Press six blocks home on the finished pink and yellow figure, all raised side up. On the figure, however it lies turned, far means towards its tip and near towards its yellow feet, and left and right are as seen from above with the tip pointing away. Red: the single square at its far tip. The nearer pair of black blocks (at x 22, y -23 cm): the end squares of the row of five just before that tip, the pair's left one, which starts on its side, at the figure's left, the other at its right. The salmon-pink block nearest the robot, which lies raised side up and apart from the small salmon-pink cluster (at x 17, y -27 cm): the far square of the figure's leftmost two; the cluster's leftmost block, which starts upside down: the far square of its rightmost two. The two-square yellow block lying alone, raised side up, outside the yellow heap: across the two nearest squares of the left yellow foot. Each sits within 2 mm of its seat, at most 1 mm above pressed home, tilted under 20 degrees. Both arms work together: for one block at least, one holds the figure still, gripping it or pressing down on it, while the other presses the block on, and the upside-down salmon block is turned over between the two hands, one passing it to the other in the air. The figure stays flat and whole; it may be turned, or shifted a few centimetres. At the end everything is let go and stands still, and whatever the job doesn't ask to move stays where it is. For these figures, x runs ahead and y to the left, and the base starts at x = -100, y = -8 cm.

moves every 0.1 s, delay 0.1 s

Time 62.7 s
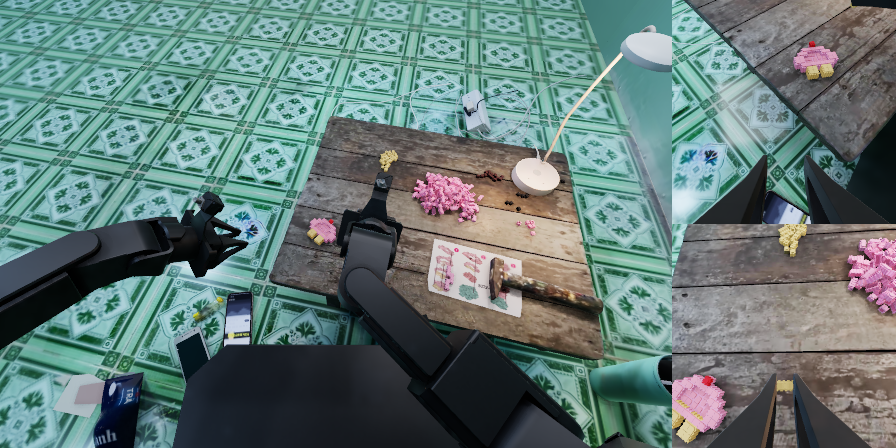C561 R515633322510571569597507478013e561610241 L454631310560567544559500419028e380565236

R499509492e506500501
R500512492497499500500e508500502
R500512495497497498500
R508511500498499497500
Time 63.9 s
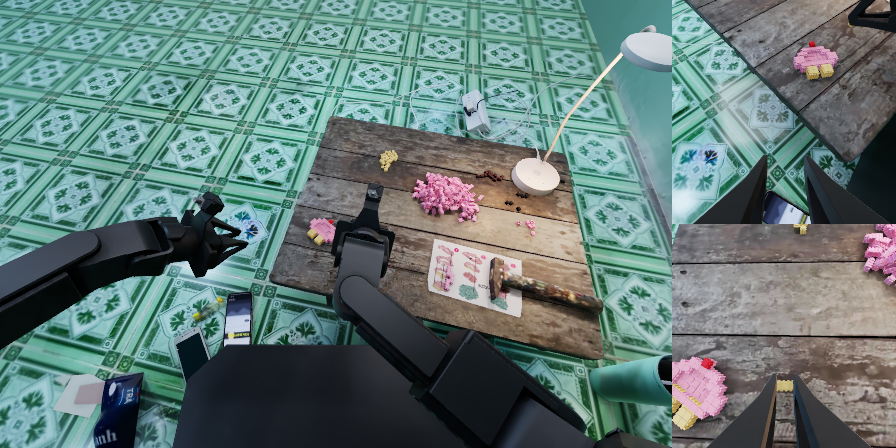C561 R513638320509573568598505481013e563610242 L454631310560567544559500419028e380565236

R505506500
R506504500
R506504500
R505504500
R505503500
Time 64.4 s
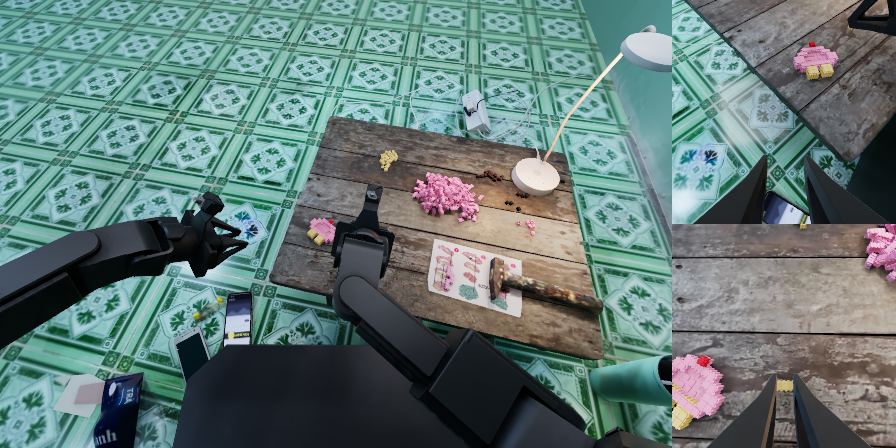C561 R513639320509574567598504481013e563610243 L454631310560567544559500419028e380565236

R503502500
R502502500
hold
hold
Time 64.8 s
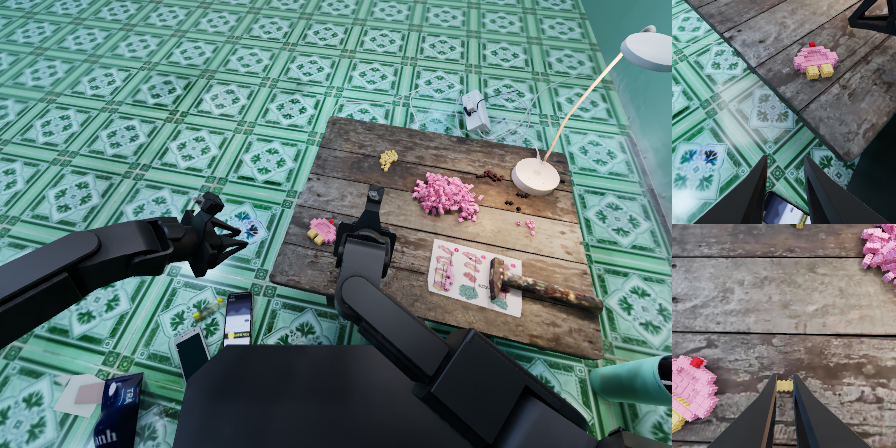C561 R514640320510574567598504481013e563610243 L454631310560567544559500419028e380565236

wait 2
R500503500
R500504500499499500500
R501506499
R502506499499499499500
R501506499
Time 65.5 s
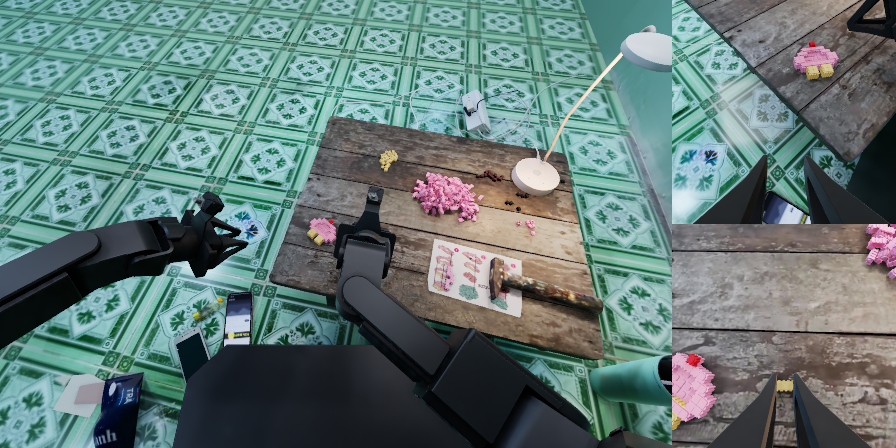C561 R514641320509574566598503482013e564610243 L454631310560567544559500419028e380565236

R501506499
R500506499499499499500
R500507498e503499504
R501504499e503499504
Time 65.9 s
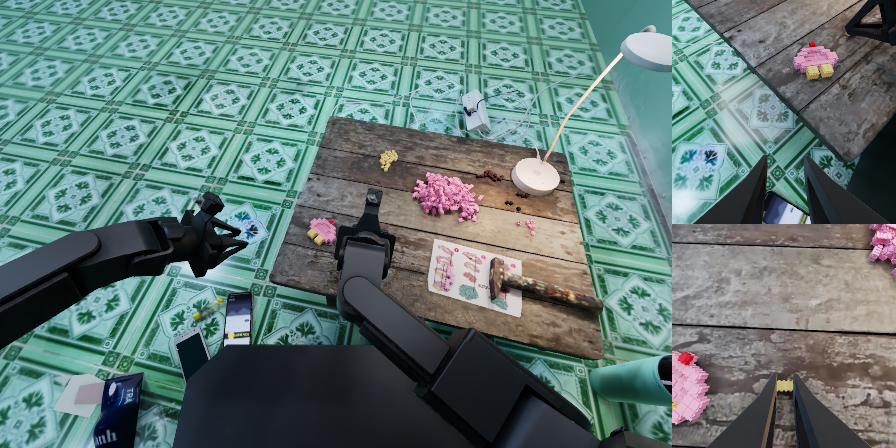C561 R514643320510575565599502483013e564610243 L454631310560567544559500419028e380565236

hold
R500501499500500499515
R500501499500500499515
R499501499500500500510
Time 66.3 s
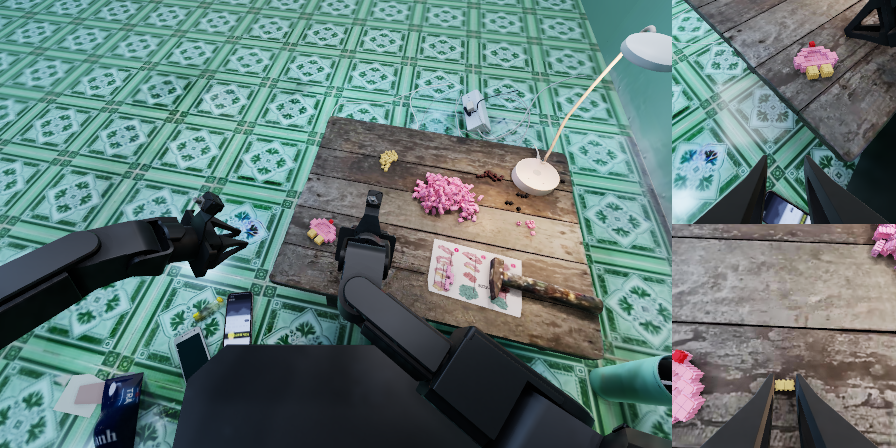C561 R514644319510575565599501484021e565609244 L454631310560567544559500419028e380565236

hold
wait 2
L504499501499498500500
L509498501499496500500
R499496500 L522495501499493498500
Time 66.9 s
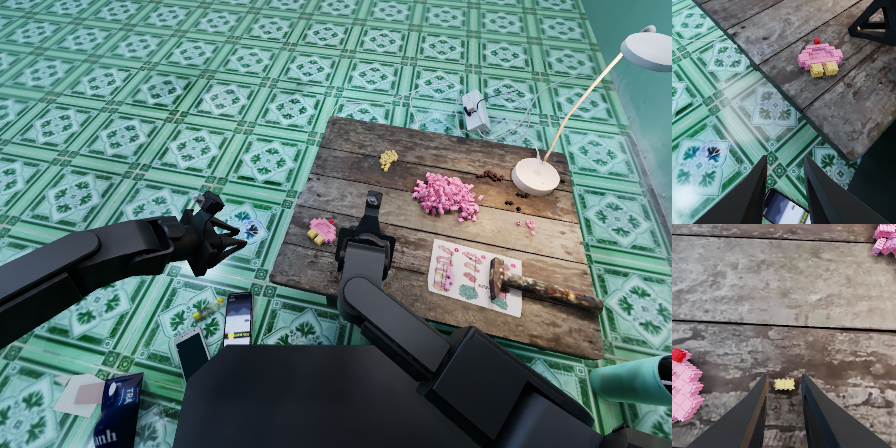C561 R514644319510575565599501484026e565609244 L453632310557568545561501421028e381566236

R499492499 L533493501499490497500
R499489501 L544491501500489496500
R499488503 L546492502500488496500
R500490504 L534493501500493496500
